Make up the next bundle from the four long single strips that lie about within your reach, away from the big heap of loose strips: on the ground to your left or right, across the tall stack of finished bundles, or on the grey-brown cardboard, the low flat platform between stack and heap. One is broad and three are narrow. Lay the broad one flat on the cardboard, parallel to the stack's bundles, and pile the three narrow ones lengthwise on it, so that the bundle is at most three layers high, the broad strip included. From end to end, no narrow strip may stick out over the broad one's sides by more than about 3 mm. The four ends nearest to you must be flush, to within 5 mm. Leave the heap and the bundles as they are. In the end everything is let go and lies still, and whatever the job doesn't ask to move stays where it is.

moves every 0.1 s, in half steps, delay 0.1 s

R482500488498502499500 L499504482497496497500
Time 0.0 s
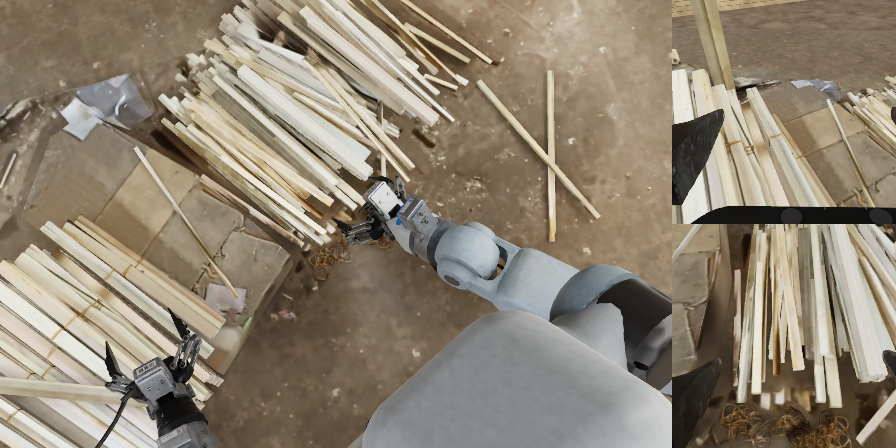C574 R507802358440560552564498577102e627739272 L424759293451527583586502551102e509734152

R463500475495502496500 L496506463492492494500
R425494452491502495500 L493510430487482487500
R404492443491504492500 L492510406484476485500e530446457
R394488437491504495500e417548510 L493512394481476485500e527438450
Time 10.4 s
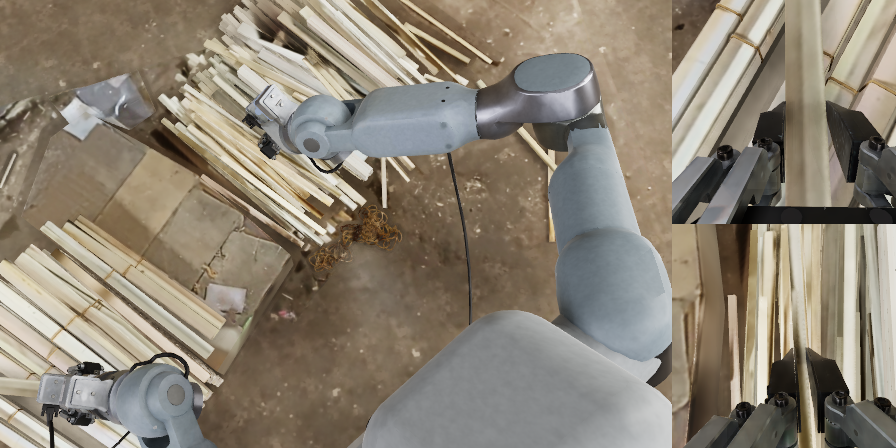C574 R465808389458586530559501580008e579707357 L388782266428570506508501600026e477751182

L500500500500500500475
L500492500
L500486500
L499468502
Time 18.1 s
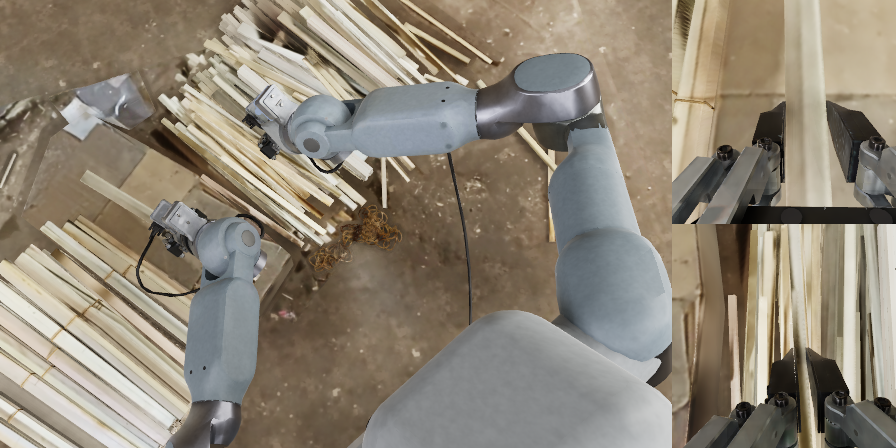C574 R465808389458586530559501580008e579707357 L418822346447578532552500586026e459746233

L497504500e486494501
L497500500
L497502497
L498502496
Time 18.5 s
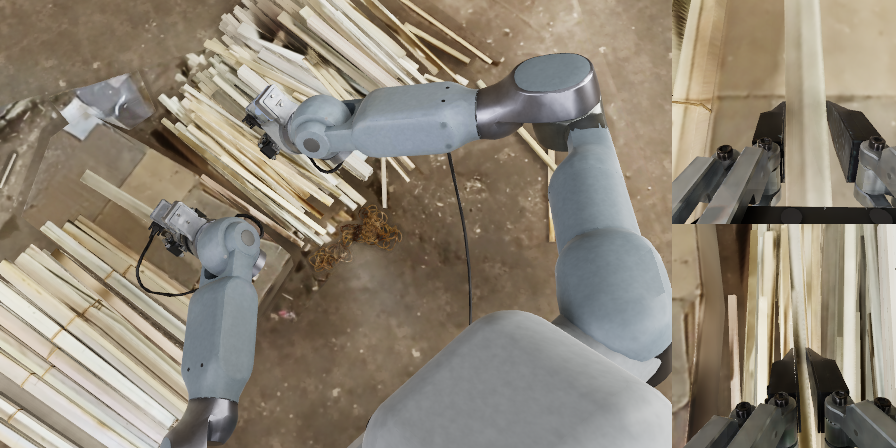C574 R465808389458586530559501580008e579707357 L418823347447578532552500585026e458745234

L500502497
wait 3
L501516496500502500490
L501526493
L500524490
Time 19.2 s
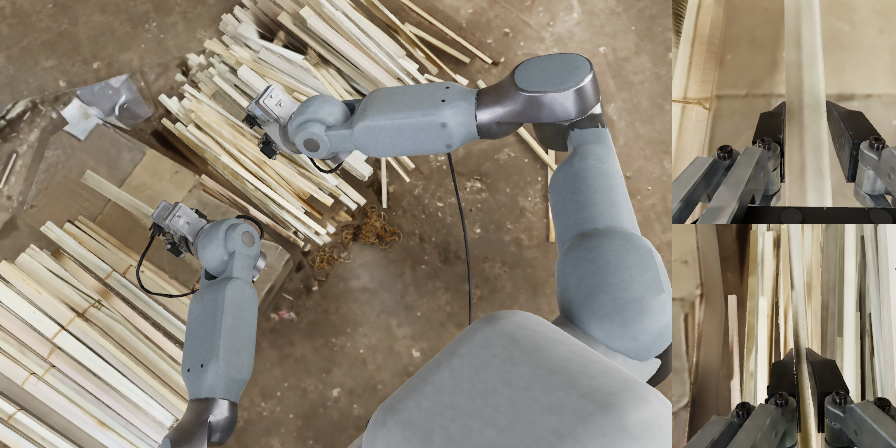C574 R465808389458586530559501580008e579707357 L418825347447578533552500585026e458745234

L498518493
L500516497e486492501
L501518496e483490502
L497512497
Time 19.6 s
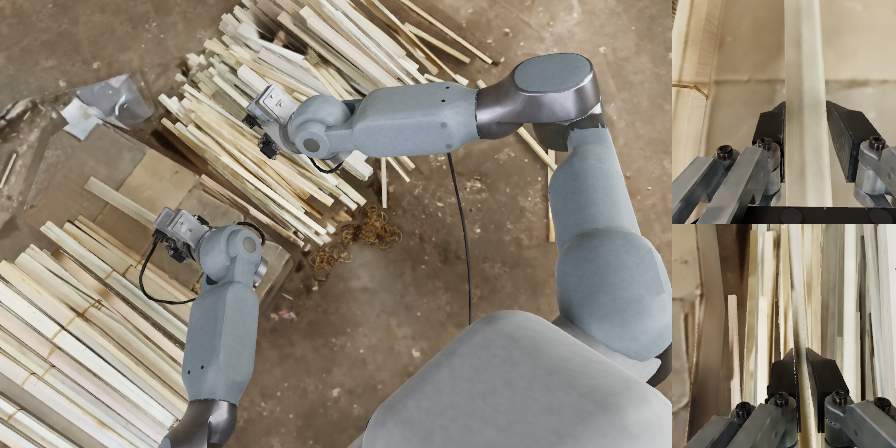C574 R465808389458586530559501580008e579707357 L418829345447578532552500585026e457745234

L497512500499502502490
L497514500
L499512502
L500506503
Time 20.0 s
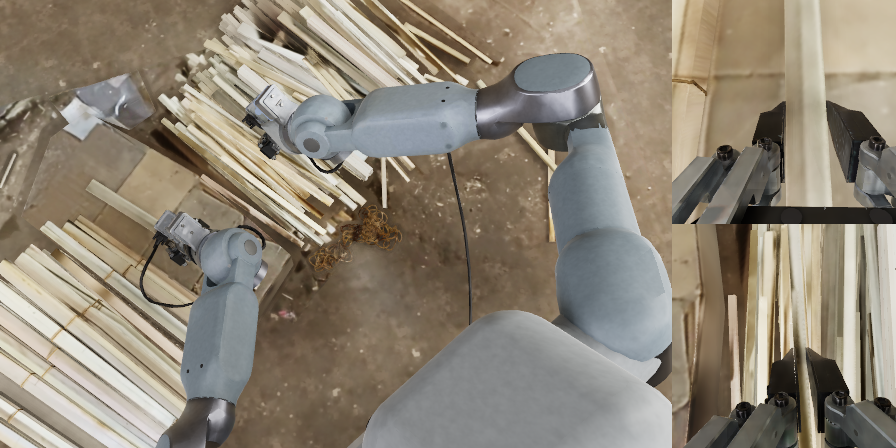C574 R465808389458586530559501580008e579707357 L418832344447578532553501585026e456745234

Le490494502
Le490494502
hold
hold
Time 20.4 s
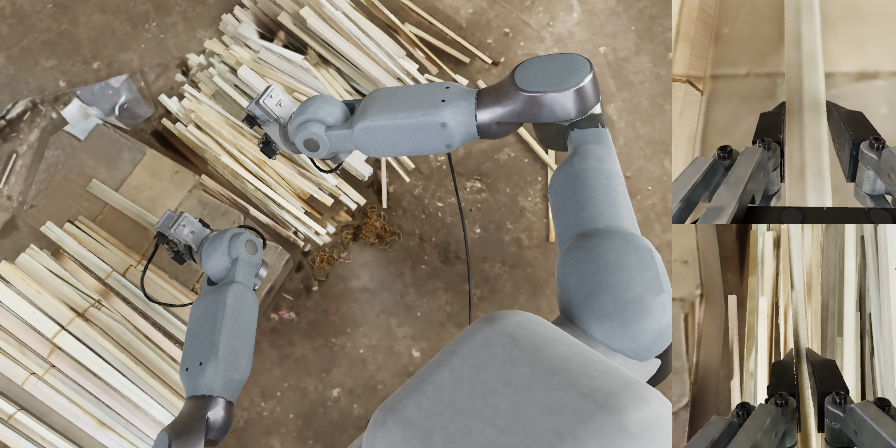C574 R465808389458586530559501580008e579707357 L418832345447578532553501585026e455744235

hold
L500500500500500500516
L500500500500500500516
L500500500500500500514
L500500500502500501505
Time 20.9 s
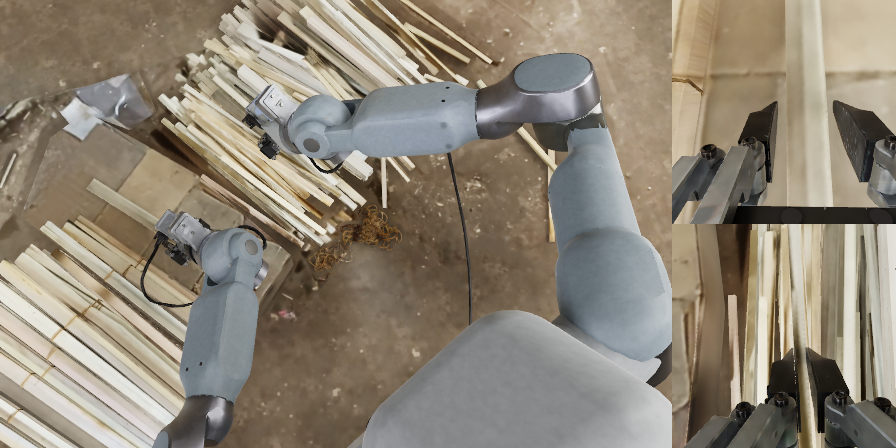C574 R465808389458586530559501580008e579707357 L418832345447578532553501585040e455744235

hold
hold
hold
L502492501
L502484501
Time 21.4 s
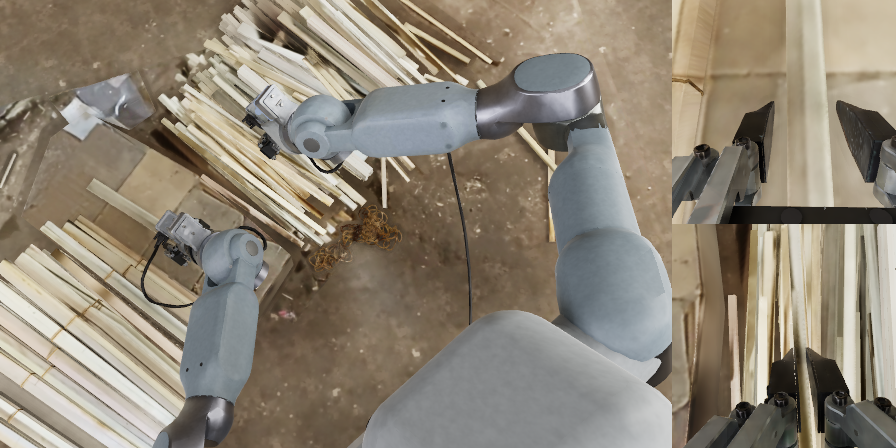C574 R465808389458586530559501580008e579707357 L418832345446578533553501585041e455744234

L500468500
L500454500
L499466504
L501486506e489492501
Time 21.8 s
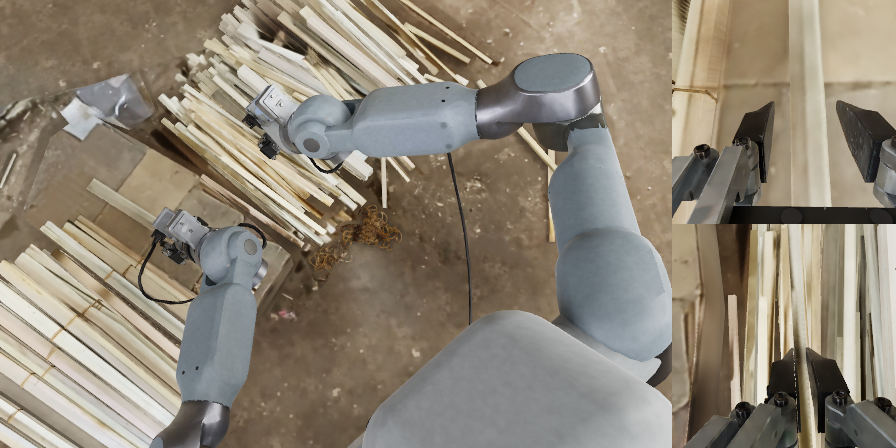C574 R465808389458586530559501580008e579707357 L418825345446578533553501585041e454743233

Le490494502
L497496500
hold
hold
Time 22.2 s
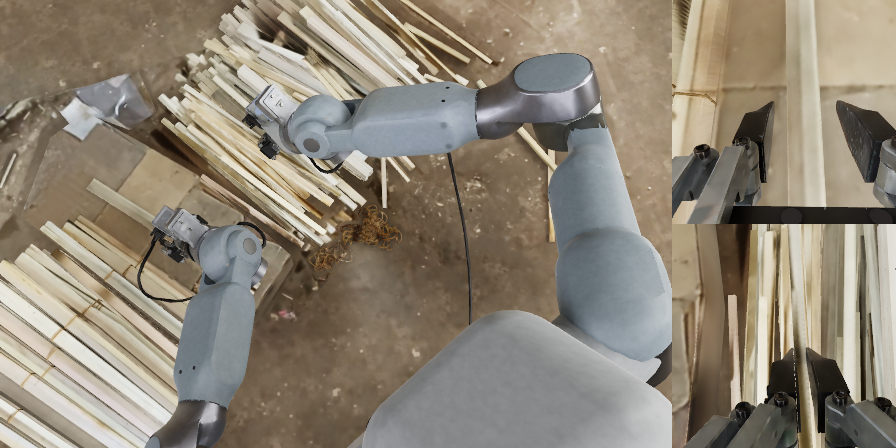C574 R465808389458586530559501580008e579707357 L418825345446578533553501585041e452743233

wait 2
L497476495
L493454489
R487500484 L488410483
R473502470500498500492e472492506 L486378476503500503500
R444502436500496500492e450500501 L478360470506500505500
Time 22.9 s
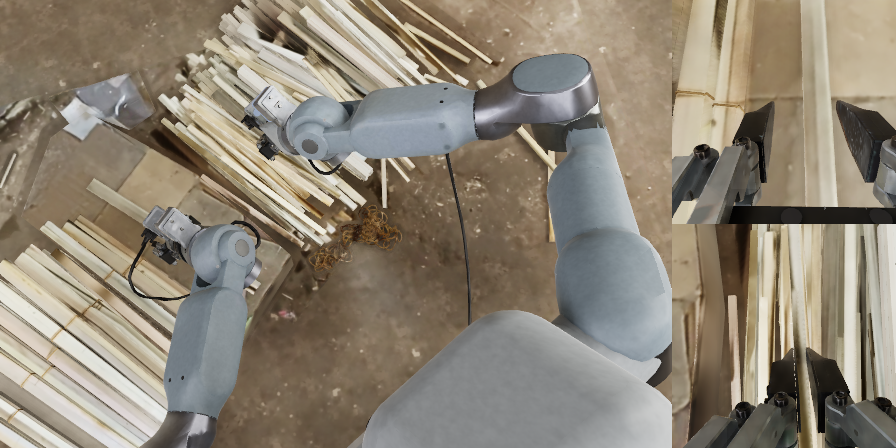C574 R464808388458586530560501580008e577707357 L416813341445578531552502585041e448741228

R428502421501494498492 L477364461507502503500
R413502404500492500492 L467372445507502503500
R418504408 L459380436505502504500e471486430
R422508411500496500492 L452394423503500505500e469480421
